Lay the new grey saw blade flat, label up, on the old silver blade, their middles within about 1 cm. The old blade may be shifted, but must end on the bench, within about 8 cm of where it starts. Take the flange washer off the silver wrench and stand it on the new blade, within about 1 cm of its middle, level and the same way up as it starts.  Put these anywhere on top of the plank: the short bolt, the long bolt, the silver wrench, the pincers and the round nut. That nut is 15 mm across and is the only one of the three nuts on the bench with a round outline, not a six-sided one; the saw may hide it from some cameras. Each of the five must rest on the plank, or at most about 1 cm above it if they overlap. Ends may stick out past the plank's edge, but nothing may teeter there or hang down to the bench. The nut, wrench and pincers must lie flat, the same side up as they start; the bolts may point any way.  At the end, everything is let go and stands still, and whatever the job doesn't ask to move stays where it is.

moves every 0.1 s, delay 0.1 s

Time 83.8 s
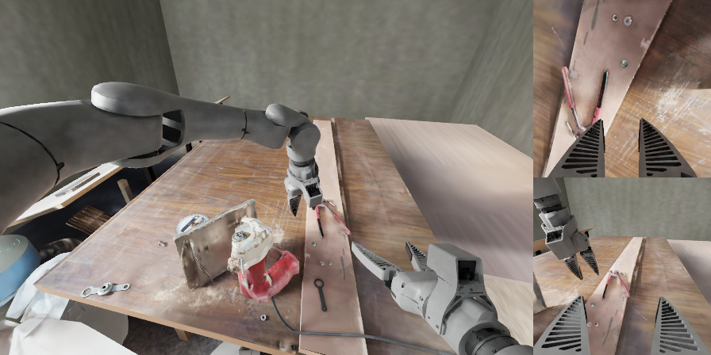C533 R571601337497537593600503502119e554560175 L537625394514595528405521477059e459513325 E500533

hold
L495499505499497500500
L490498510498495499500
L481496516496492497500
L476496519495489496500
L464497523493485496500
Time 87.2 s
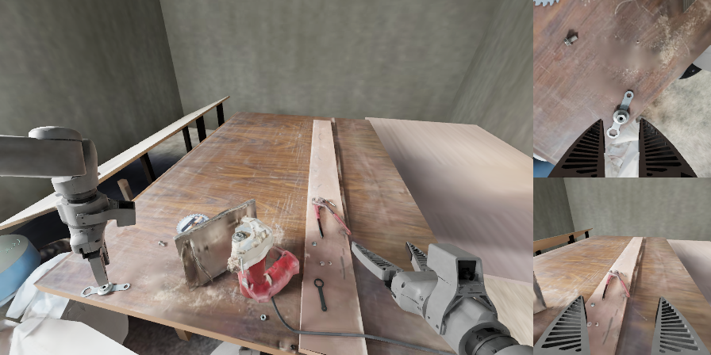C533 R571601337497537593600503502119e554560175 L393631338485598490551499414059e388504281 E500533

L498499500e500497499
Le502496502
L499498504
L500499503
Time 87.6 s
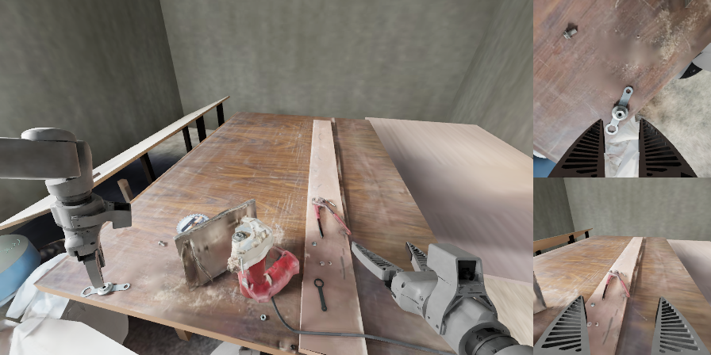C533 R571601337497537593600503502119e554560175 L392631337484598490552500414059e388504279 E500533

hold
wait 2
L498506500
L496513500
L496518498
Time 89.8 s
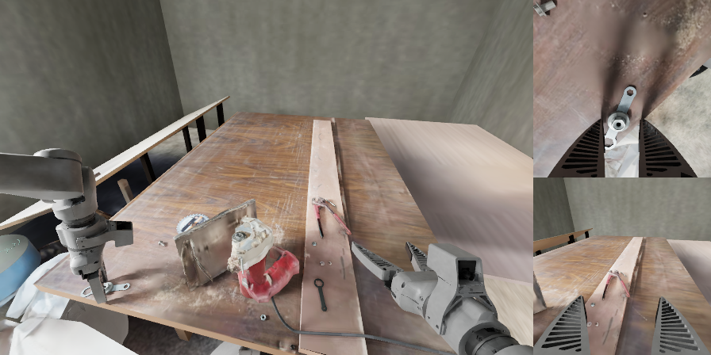C533 R571601337497537593600503502119e554560175 L389646335485598489552499414059e390504286 E500533

L500499503501501500460
L500500501501500500460
L500500501501500500474
L500500501500500500479
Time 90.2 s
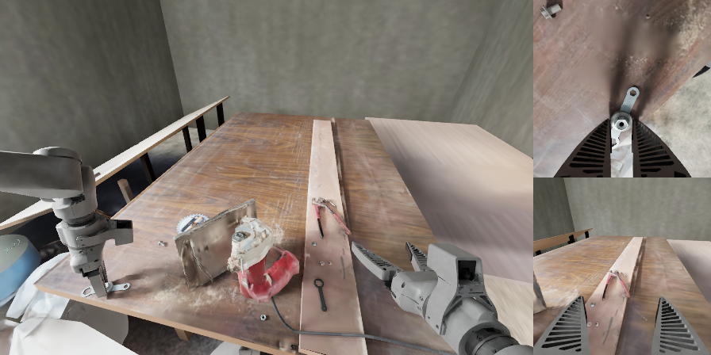C533 R571601337497537593600503502119e554560175 L389645336485598491552500414035e391503286 E500533

L500500500500501500479
L500500500500500500479
hold
hold
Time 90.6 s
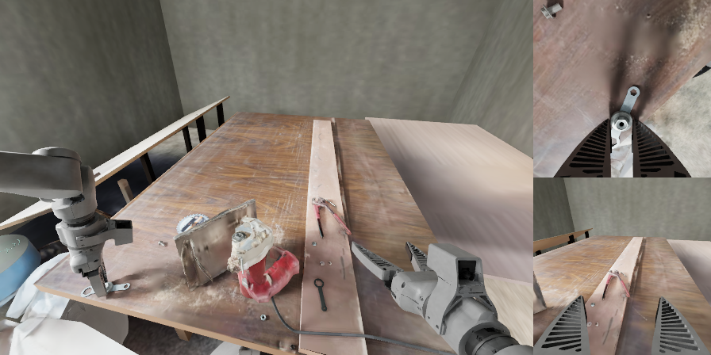C533 R571601337497537593600503502119e554560175 L388645336484598491552500414035e391503286 E500533

hold
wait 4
L501493501
L501486501500501500490
L504478509500505501490
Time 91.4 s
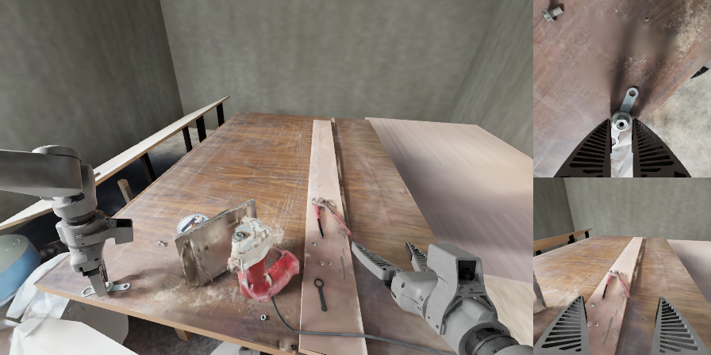C533 R571601337497537593600503502119e554560175 L389644335485598490552499414035e391502286 E500533

L509472517500507502490
L518475530499513503490
L525480539498518504490
L532491546497523505490
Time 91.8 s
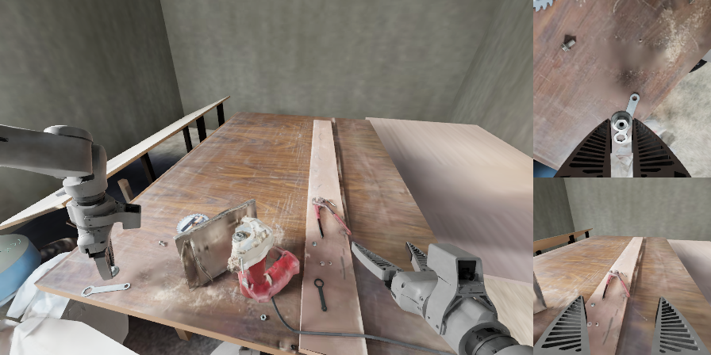C533 R571601337497537593600503502119e554560175 L395634344481598491540500408035e396497291 E500533

L535498549496526505490
L536501551495527504490
L537501552495527504490
L536501550497529501490
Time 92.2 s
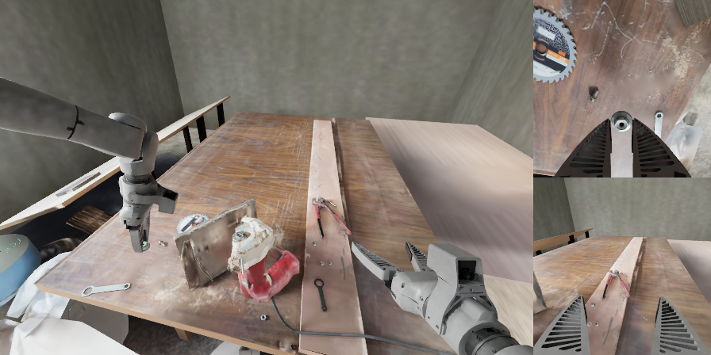C533 R571601337497537593600503502119e554560175 L409632365473596494506496400035e412494307 E500533

L535501548499530497490
L532500545499529495490
L529500543499529494490
L525505537500526495490
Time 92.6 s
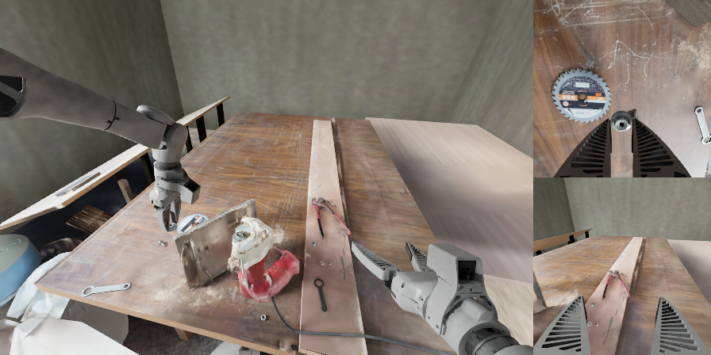C533 R571601337497537593600503502119e554560175 L425631387479598505460496409035e424498316 E500533

L522510533501523496490
L518517525501518497490
L513523518500513498490
L507524509500508500490
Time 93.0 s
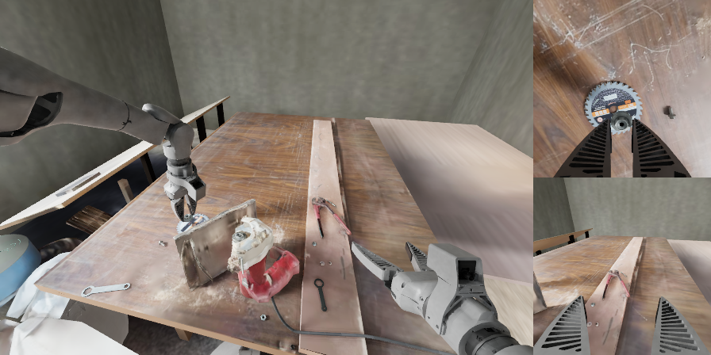C533 R571601337497537593600503502119e554560175 L431635397485598511439500421035e429503320 E500533

L504522504500504500490
L501516502
L500512501
L500506500
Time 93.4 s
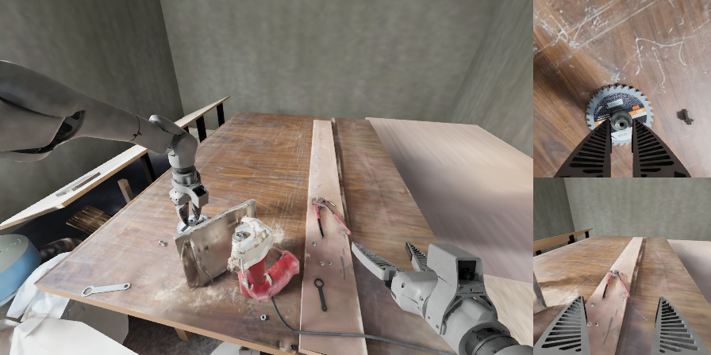C533 R571601337497537593600503502119e554560175 L433643399486598511435500424035e432509322 E500533

L500502500
hold
hold
L500500501500501500518
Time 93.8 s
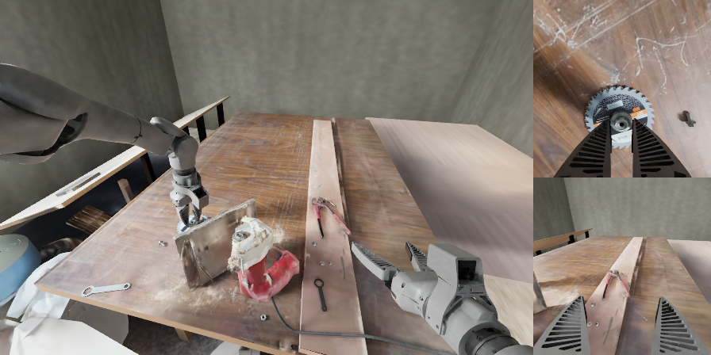C533 R571601337497537593600503502119e554560175 L433644399486598511435500424035e433510322 E500533

L500501501500501500518
L500500501500501500515
hold
hold
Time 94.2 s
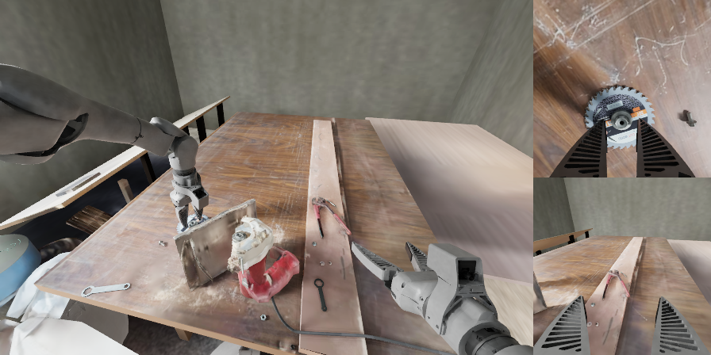C533 R571601337497537593600503502119e554560175 L433644399487598511434500425051e433510322 E500533

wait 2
L500493500
L500487500
L496477497500499499485
L492471494500498499485
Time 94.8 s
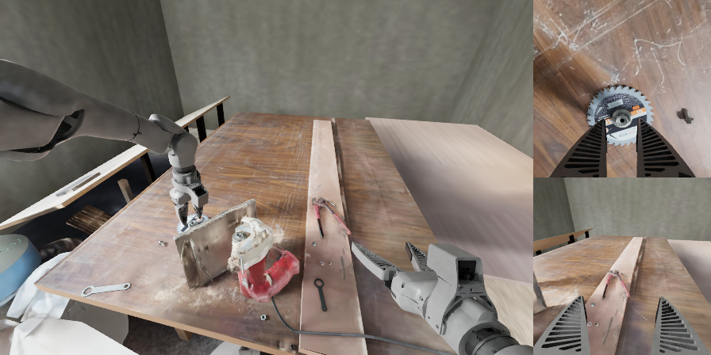C533 R571601337497537593600503502119e554560175 L433641399487598511434500425047e431508321 E500533

L483473486499495496493
L476476479498494494500
L471486473497493493500
L472494472497493492500
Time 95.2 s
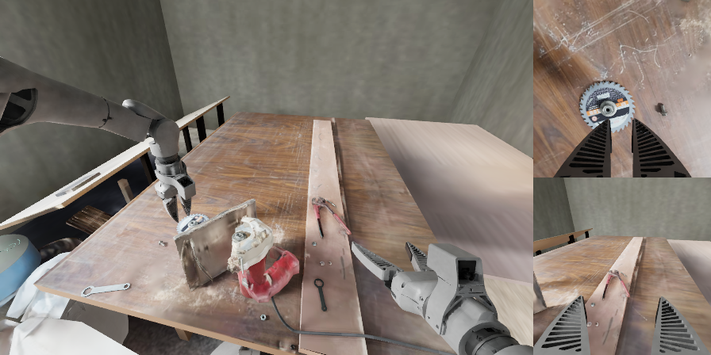C533 R571601337497537593600503502119e554560175 L426631393492599509438502421035e422501316 E500533

L474500473496493492500
L477502476495493493500
L478503480495493495500
L480505480494494496500
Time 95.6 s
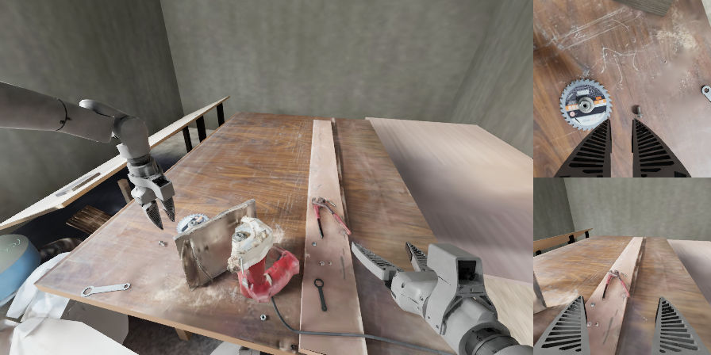C533 R571601337497537593600503502119e554560175 L417631383502600503446504416035e412501310 E500533

L484506483494495496500
L488506487495496497500
L494504493497497499500
L498502497
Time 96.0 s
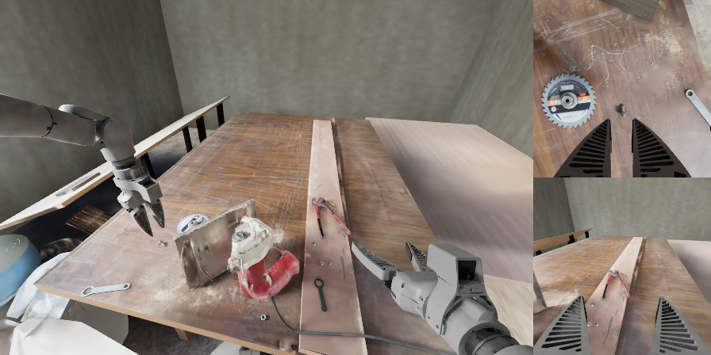C533 R571601337497537593600503502119e554560175 L411632378506600497452500413035e411505310 E500533

hold
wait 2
L501507499
L502514499
L502518499500501500500
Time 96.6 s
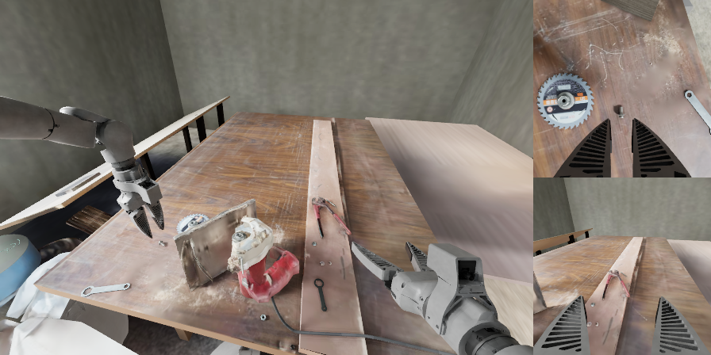C533 R571601337497537593600503502119e554560175 L411634377507600496452500412035e411506311 E500533

L501518499
L501512498
L501510498
L501509499
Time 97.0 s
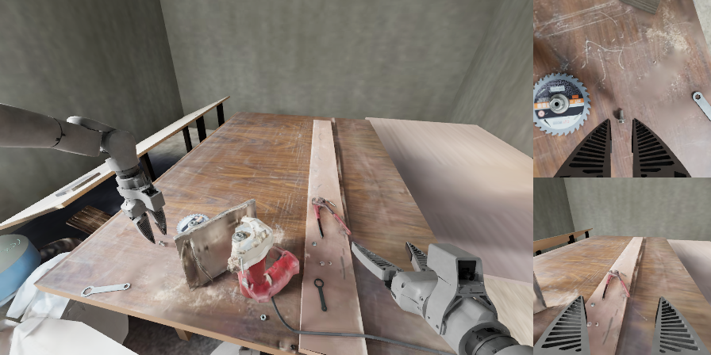C533 R571601337497537593600503502119e554560175 L412640377507600496452500412035e412509312 E500533

L500509499
L500506500
L500506500
L501506500
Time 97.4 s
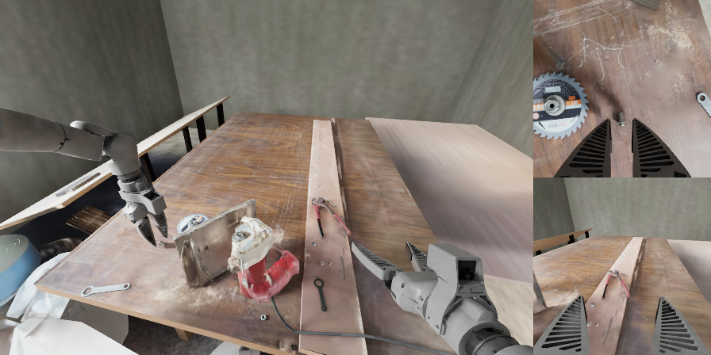C533 R571601337497537593600503502119e554560175 L412643377506600496452500412035e413511313 E500533

L501507499
L500504499
L500503499
L500504500
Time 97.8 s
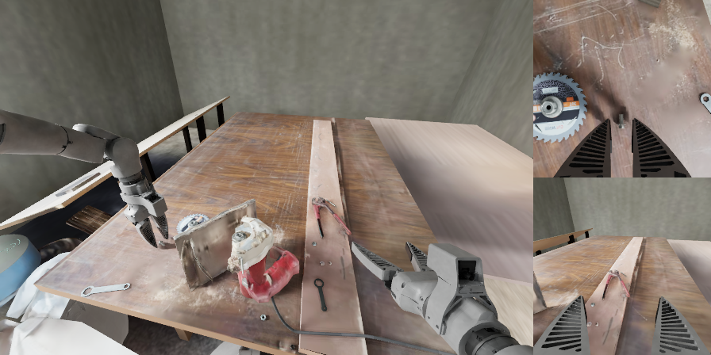C533 R571601337497537593600503502119e554560175 L412644376507600496452500412035e413512313 E500533

L500503500
hold
hold
hold
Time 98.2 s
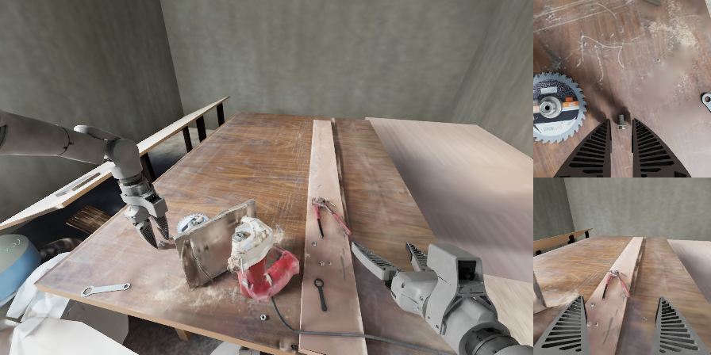C533 R571601337497537593600503502119e554560175 L412645376506600496452500412035e413512313 E500533

hold
L500502500
L500503500
L500502499
L500502499
L500502500
L500502499
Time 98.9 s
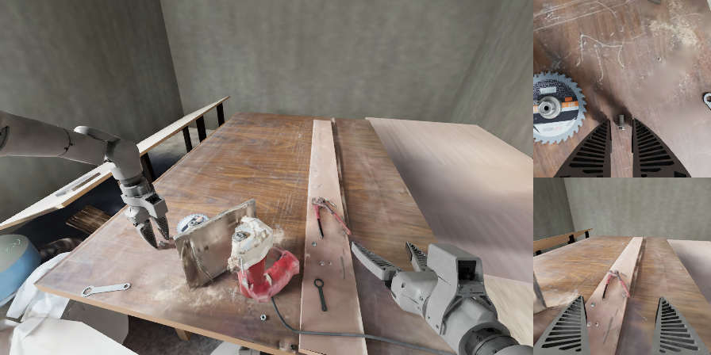C533 R571601337497537593600503502119e554560175 L412646376506600496452500412035e413513313 E500533

L500501500500500500465
L500501500500500500465
L500501500500500500486
L500501500500500500487
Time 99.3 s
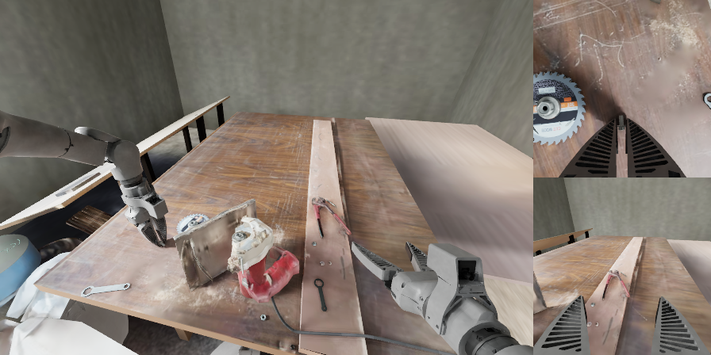C533 R571601337497537593600503502119e554560175 L412646376506600496452500412014e413512313 E500533

L500501499500500500487
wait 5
L501493500
L502486500
L508477505501497499490
L515472509502495498490
L529474516504491497490
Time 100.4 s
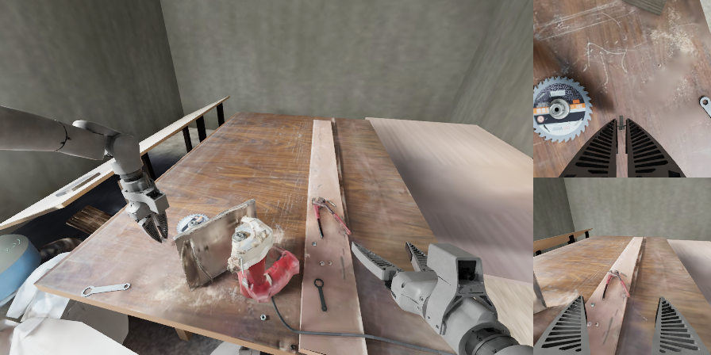C533 R571601337497537593600503502119e554560175 L415640377508600497453501412014e412509312 E500533

L540478521506488497490
L551484527507486495490
L558489530507485494490
L560493528504485493490
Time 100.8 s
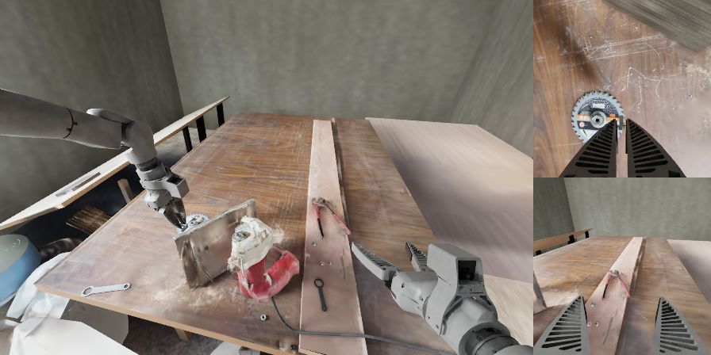C533 R571601337497537593600503502119e554560175 L433633387514599507470511405014e412502311 E500533

L560493526503485493490e512506510
L559495522500486493490e516510513
L558498517496486492490
L559495517494487493490
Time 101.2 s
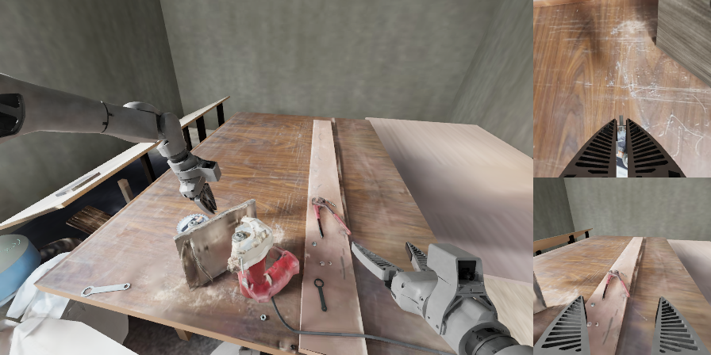C533 R571601337497537593600503502119e554560175 L462628400524596515495516401014e421504316 E500533

L561493516493489493490
L563492512494490494490
L564492509494491494490e539513514
L565491505494492495490e539513511
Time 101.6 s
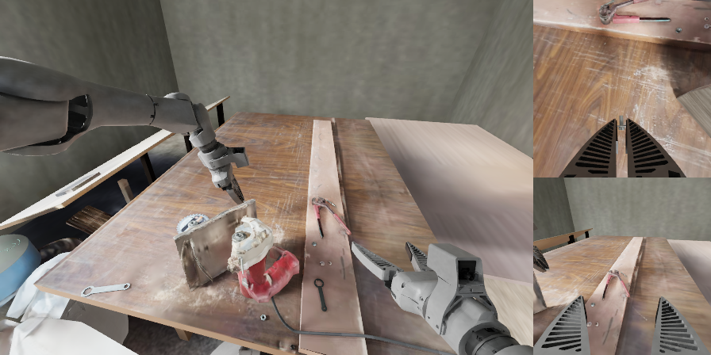C533 R571601337497537593600503502119e554560175 L485623406531594512510509401014e434507322 E500533

L563495500494492496490
L565497492495493496490
L567496486496494495490
L564499479498495496490
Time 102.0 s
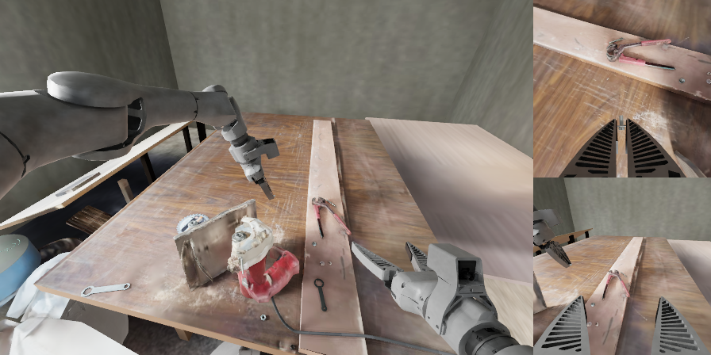C533 R571601337497537593600503502119e554560175 L512619407538592510521502402014e448510325 E500533

L562501475499496496490
L559504468499497497490e502513502
L556506465500497497490e500518502
L548516464499497498490
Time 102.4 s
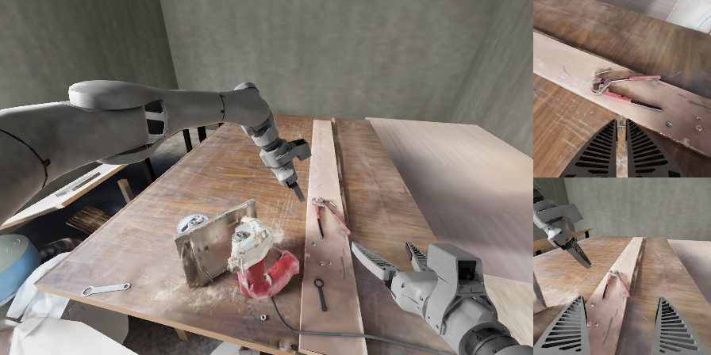C533 R571601337497537593600503502119e554560175 L540618397543589514528501404014e453513326 E500533

L544518466499498498490
L538522471499498498490
L532527474499499498490
L523530480
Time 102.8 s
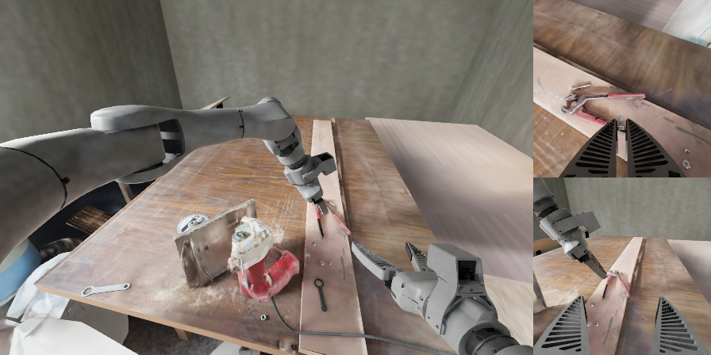C533 R571601337497537593600503502119e554560175 L555624388546588516532501405014e455520326 E500533

L517531484499500499490
L510527491e505523498
L505525494e504520498
L502520494
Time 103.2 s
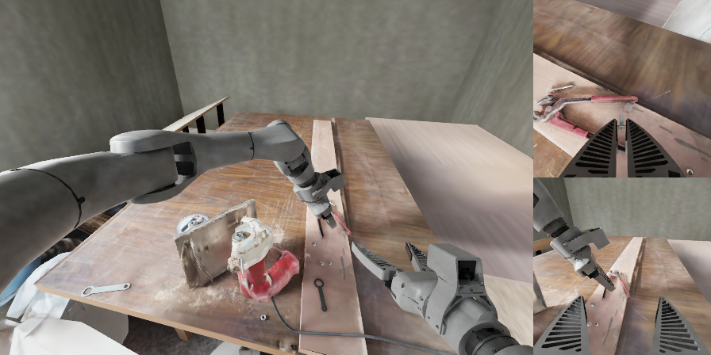C533 R571601337497537593600503502119e554560175 L561634384547587516532501405014e459528325 E500533

L501514496
L500507498500500500518
L500504498500500500518
L500502499500500500515
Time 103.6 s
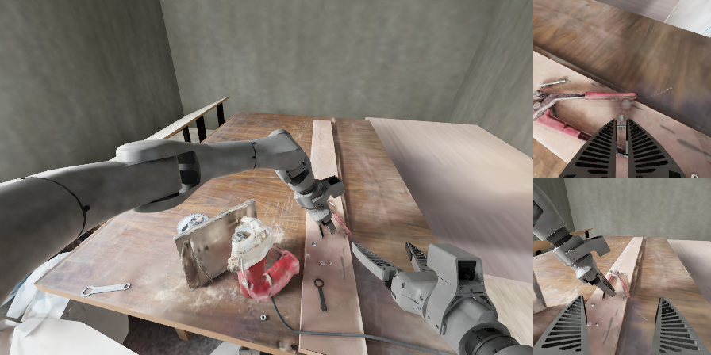C533 R571601337497537593600503502119e554560175 L561638383547587516532500405022e460532325 E500533

hold
hold
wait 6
L499492500
L499484500
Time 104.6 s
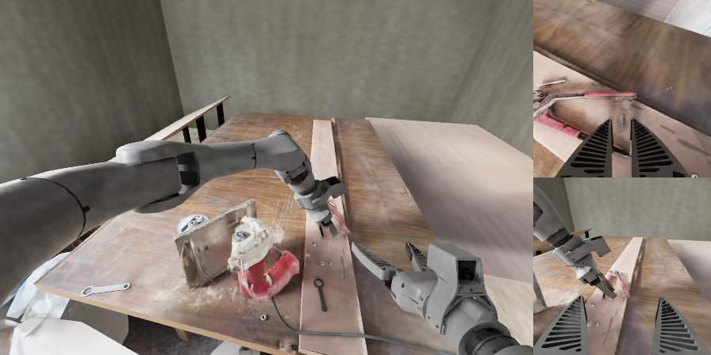C533 R571601337497537593600503502119e554560175 L561638383547587516532500405030e459531325 E500533

L493473505499500501518
L487466508499500502518
L474464518500499503509
L462466524499499504500
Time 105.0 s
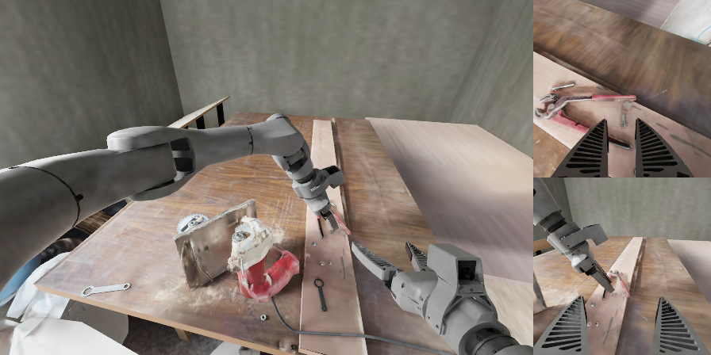C533 R571601337497537593600503502119e554560175 L558629385546588514532499405047e457525326 E500533

L448477532499498506500
L439486540499498507500
L436493540499498506500
L437494539499498506500e498491500
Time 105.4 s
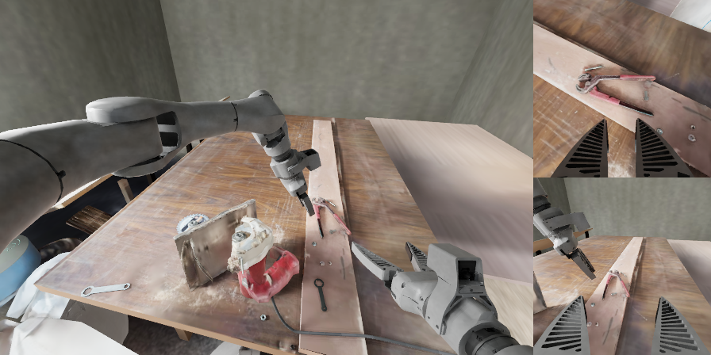C533 R571601337497537593600503502119e554560175 L537622395538592512533498406047e455516326 E500533

L434497531499498506500
L436500521498498505500
L430501516499499505500
L430499512499499505500
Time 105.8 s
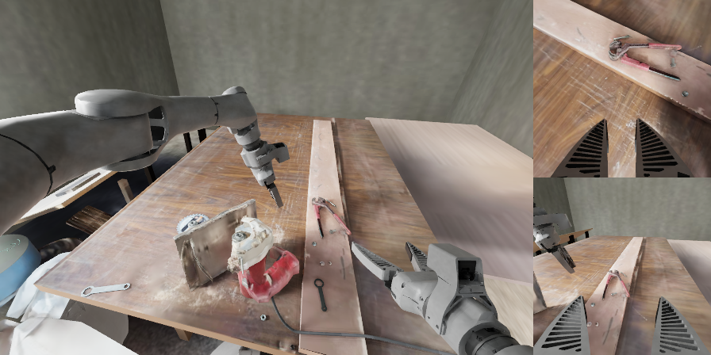C533 R571601337497537593600503502119e554560175 L511623406530595510534499406047e451514326 E500533

L428500502498500505500
L429500496498500504500
L430500488498501504500
L431501481498501505500
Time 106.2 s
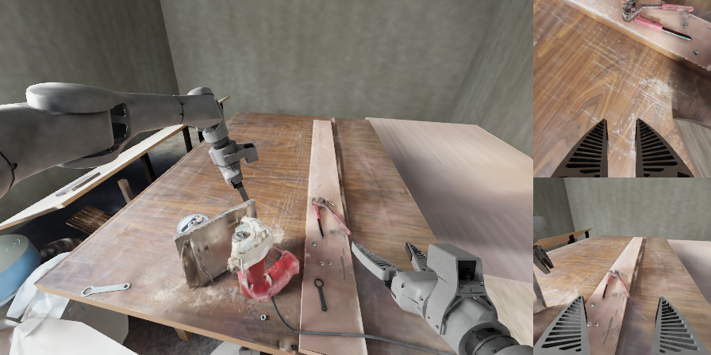C533 R571601337497537593600503502119e554560175 L479625404523597506533498406047e436512323 E500533

L434501474498501505500e449494482
L436501470498502505500e450494478
L438502464497501505500
L439502462497501505500
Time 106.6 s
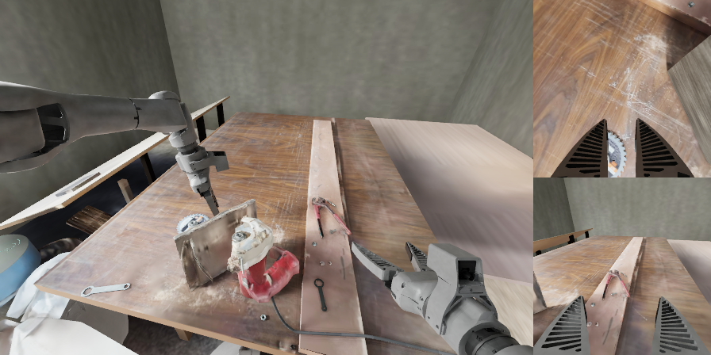C533 R571601337497537593600503502119e554560175 L454627391516599502530497405047e417509315 E500533

L442501460498502506500
L444501459498503506500
L446500457498503507500
L446500457498503509500
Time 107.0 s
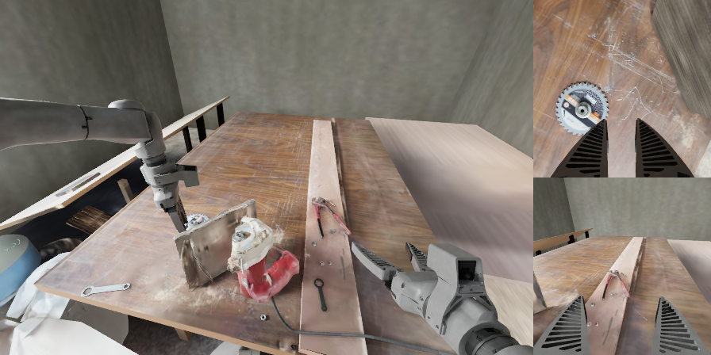C533 R571601337497537593600503502119e554560175 L433629375508600498527496404047e404507305 E500533

L448501457499503511500
L450501459499503512500
L456500462499503511500
L460500466500503511500
